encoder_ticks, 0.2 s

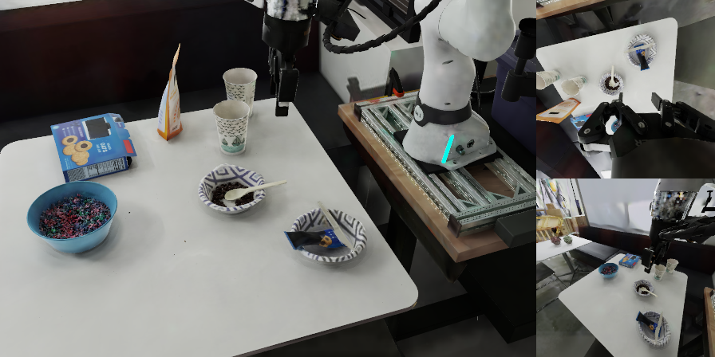R joints 2 -19 15 -135 2 120 26, 445 132 319, 6 -4 -100, 20 98 -2, 66. Camera 737 934 852, -25 -73 -64, -95 32 1
2072,1836,2214,517,2068,3415,2342,66

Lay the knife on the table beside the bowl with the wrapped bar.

2066,1831,2245,443,2084,3480,2521,33
